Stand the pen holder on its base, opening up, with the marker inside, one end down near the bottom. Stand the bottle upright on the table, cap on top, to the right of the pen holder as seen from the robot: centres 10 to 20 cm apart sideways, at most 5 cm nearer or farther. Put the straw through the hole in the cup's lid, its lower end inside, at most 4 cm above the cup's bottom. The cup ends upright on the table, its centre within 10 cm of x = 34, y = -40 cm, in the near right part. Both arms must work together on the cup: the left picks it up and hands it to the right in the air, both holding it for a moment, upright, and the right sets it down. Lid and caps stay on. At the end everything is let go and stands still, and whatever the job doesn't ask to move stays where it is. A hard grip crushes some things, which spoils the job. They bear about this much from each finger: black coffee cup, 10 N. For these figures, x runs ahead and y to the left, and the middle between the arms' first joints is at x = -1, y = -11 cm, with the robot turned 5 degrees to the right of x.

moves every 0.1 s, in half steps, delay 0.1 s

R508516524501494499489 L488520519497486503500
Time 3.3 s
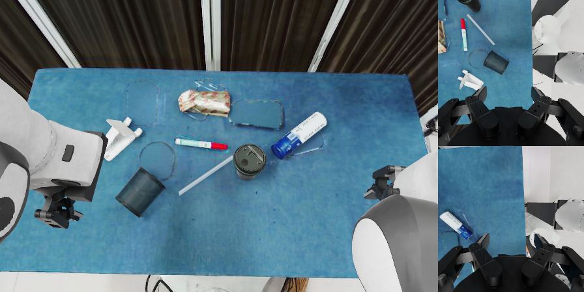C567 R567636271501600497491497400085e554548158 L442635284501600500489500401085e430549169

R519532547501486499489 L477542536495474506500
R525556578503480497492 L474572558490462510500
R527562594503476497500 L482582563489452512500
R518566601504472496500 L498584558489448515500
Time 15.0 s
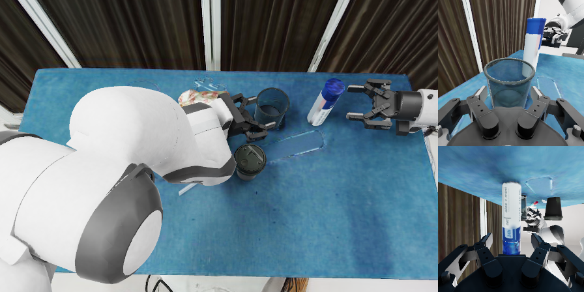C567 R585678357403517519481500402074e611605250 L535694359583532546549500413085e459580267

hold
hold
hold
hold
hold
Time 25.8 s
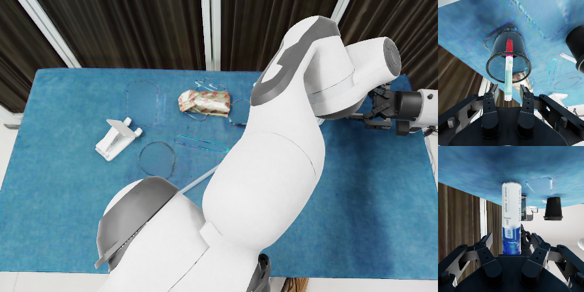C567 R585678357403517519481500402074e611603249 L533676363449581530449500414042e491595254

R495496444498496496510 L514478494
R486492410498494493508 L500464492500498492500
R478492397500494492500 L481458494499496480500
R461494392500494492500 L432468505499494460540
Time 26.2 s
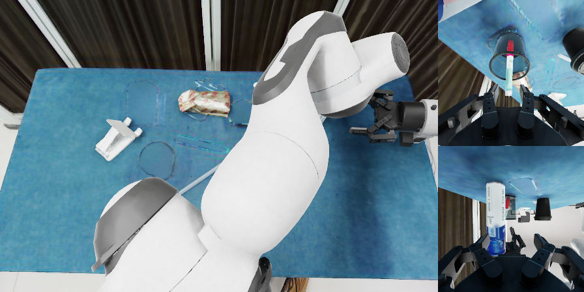C567 R583677342403521514486500401085e610592244 L533670362454584530450504413042e486587252

R454494394500494492500 L403482513498492446540
R441492399500494492500 L393498507495490441540
R434490403501492490500 L402500499495492441530
R416490417501492490500 L423508486494492439521
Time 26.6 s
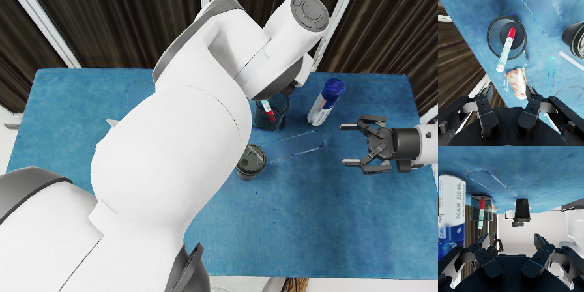C567 R571675321404527508492500400085e604574235 L513666364488596526462520410074e468566249

R407490427498494490500 L427516478494490437511
R403492445500494492500 L432526467489490435500
R405494455501494493500 L448528459489490435500
R421494473500496494500 L468530449488492437500
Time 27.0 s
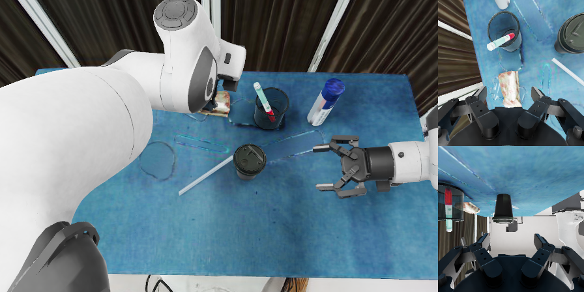C567 R551673308405532502498500400085e595563231 L498671358530593520482526405085e451558248

R460498487 L486518468494496462500
R469496493500500497500 L486522462491496459500
R486496498 L499528445485492448500
R487498496 L489548421485494437500
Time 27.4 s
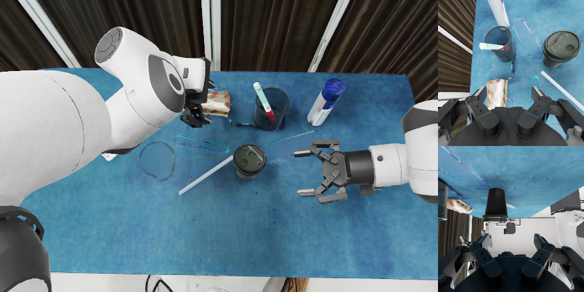C567 R543673305406534500500499400085e590559230 L496676348560579514496521402085e441557250

L498558414487494444500
R506498503 L529554413485494445500
L535556410484496452500
L531554414487498455500
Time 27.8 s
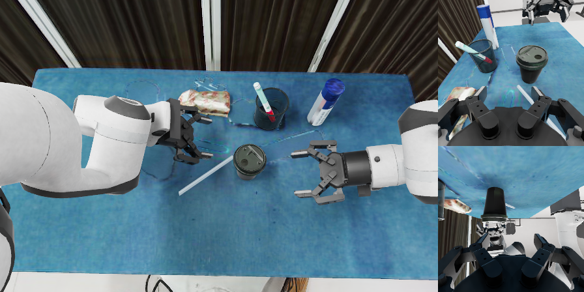C567 R543673305406535501499499400085e589559229 L499689327585552508505507400085e432561255

L523542434490498464500
L521534448492498471500
L511514480497498486500
hold
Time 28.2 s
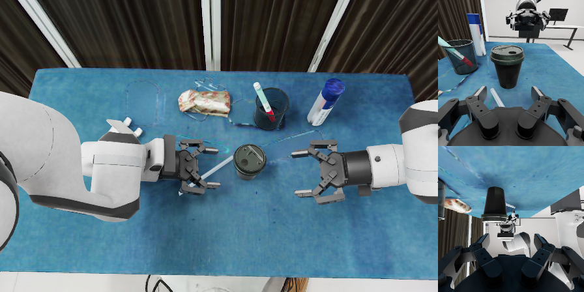C567 R543673305406534501499499400085e589559229 L502697315594534506507499400085e428567262

L500492508
L503494506
hold
L502500504
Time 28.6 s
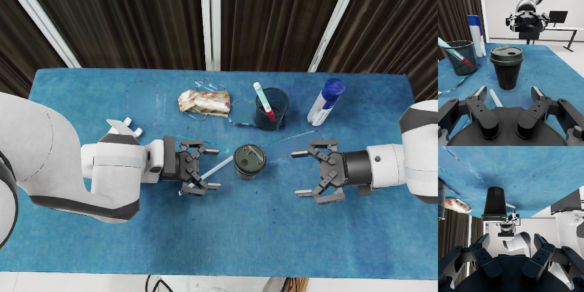C567 R543673306406534501499499400085e589559229 L502696316593535507507500400085e427567262

L500500503
hold
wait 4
L503502497500494500500
L507502496500488500500
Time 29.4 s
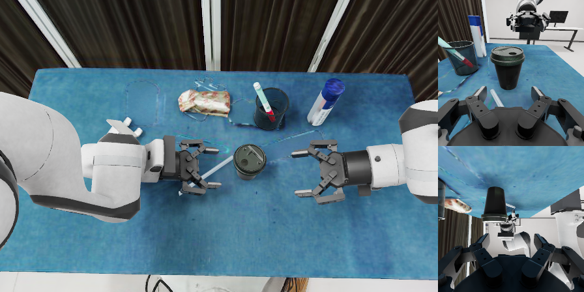C567 R543673306406534501499499400085e589559229 L502696317593535508509500400085e427567262

L518506492500478500500
L528506493500474500500
L545514501501482501500
L558520508501494501500
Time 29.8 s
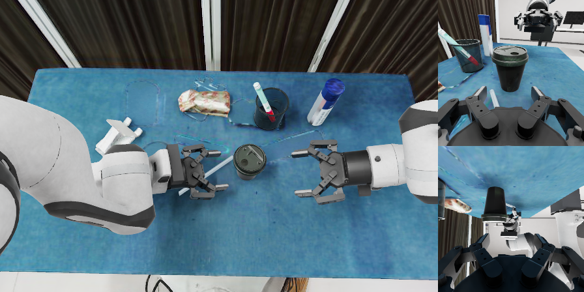C567 R543673306406534501499499400085e589559229 L508697315591534522524500403085e429568263

L564524522
L563528520
L551522515
L546518513
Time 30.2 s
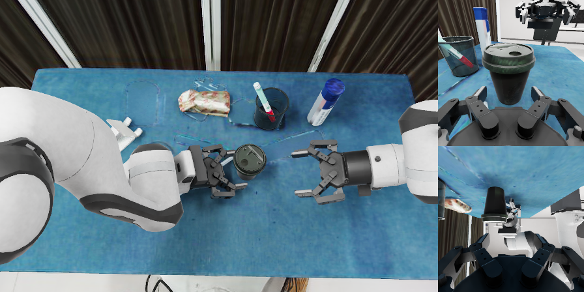C567 R543673306406534501499499400085e589559229 L521702319591534523524500403085e434573268

L530510509
L520508508
L510504504500500500475
L503502503500500500475
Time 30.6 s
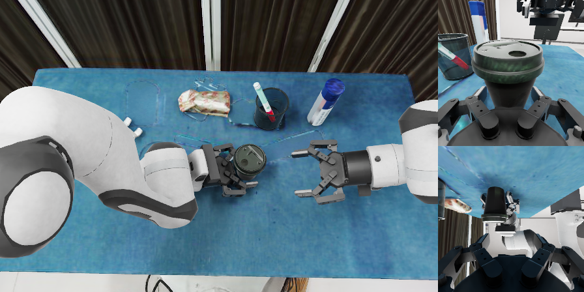C567 R543673306406534501499499400085e589559229 L525704320591534523524500403081e437576270

L500502500500500500478
L500500500500500500488
hold
hold
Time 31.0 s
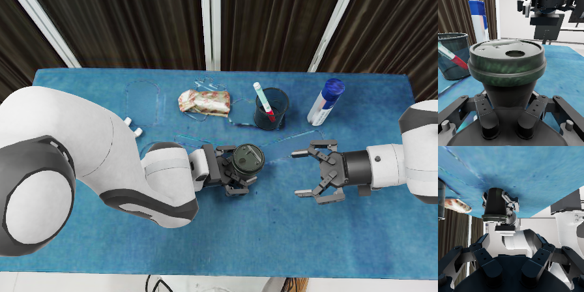C567 R543673306406534501499499400085e589559229 L526704320591534523524500403060e437576270

hold
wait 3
L503480494501502501500
L504462490501504501500
L510450469499514501500
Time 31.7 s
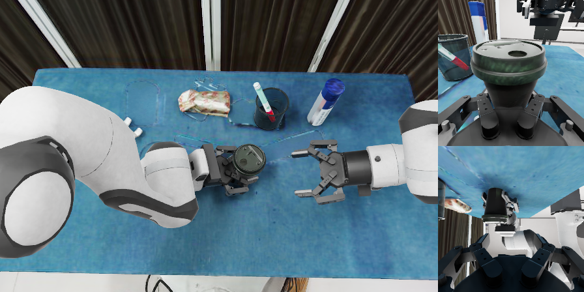C567 R543673306406534501499499400085e589559229 L526701320591534522523501403060e437574268

L514454453497524503500
L514462447499526501500
L512464451499524499500
L510470457499522499500
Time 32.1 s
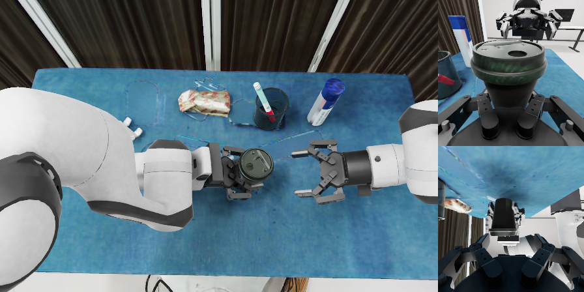C567 R543673306406534501499499400085e589559229 L529692310593535507507501400060e438567262

L509476464499518499500
L505486483499510499500
L501496490
hold
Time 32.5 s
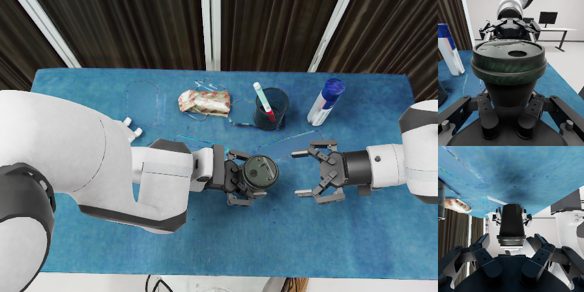C567 R543673306406534501499499400085e589559229 L530689305594534499499500400060e439565260

hold
hold
hold
hold
hold
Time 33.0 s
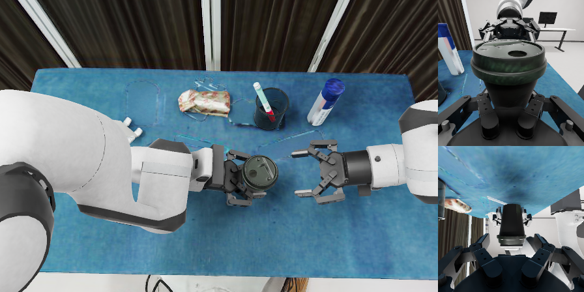C567 R543673306406534501499499400085e589559230 L530689305594534499498500400060e439565260

hold
R489504500
R479508499
R458516499
R446520499
